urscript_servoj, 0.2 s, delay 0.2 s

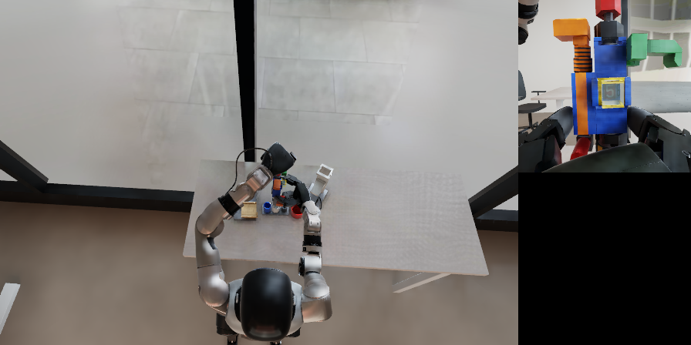R joints -41 -5 -12 27 7 25 22, 401 -27 232, 3 97 24, 100 -3 -3, 52, tips -14 48 130, -15 109 127, -47 42 59. L joints -100 31 -60 28 25 4 -20, 420 -27 379, 48 -2 -88, 49 -83 29, 0, tips 3 81 120, 4 87 125, 45 42 56. Camera -99 14 1254, 48 3 -88, 6 -100 1
servoj([-0.7186, -0.0786, -0.2094, 0.4683, 0.1284, 0.4282, 0.3843]) # right
rq_move(115) # right
set_thumb([-0.014, 0.048, 0.130]) # right
set_index([-0.015, 0.109, 0.127]) # right
set_middle([-0.047, 0.042, 0.059]) # right
servoj([-1.7423, 0.5331, -1.0452, 0.4869, 0.4388, 0.0617, -0.3432]) # left
rq_move(255) # left
set_thumb([0.003, 0.081, 0.120]) # left
set_index([0.004, 0.087, 0.125]) # left
set_middle([0.045, 0.042, 0.056]) # left

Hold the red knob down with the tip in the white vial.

servoj([-0.7085, -0.0874, -0.2221, 0.4880, 0.1348, 0.4010, 0.3944]) # right
rq_move(158) # right
set_thumb([-0.014, 0.049, 0.130]) # right
set_index([-0.015, 0.110, 0.127]) # right
servoj([-1.7287, 0.5187, -1.0617, 0.4833, 0.4537, 0.0751, -0.3341]) # left
